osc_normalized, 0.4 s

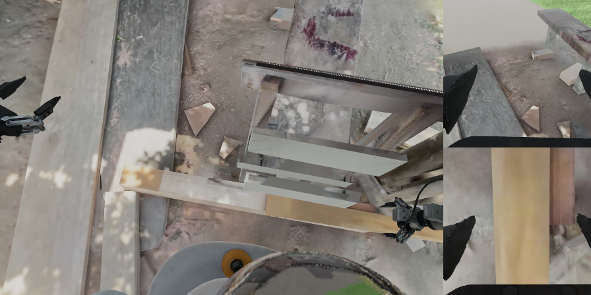R 302 -500 185, 4 41 -91, 100 -9 1, 92. L 420 457 720, 89 -37 -26, -38 -92 0, 92. Camera 125 52 1233, 36 3 -93, 9 -100 0

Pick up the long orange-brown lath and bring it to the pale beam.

[0.000, 0.035, -0.116, 0.000, -0.002, -0.003, -1.00, 0.000, 0.000, 0.000, 0.000, 0.000, 0.000, -1.00]
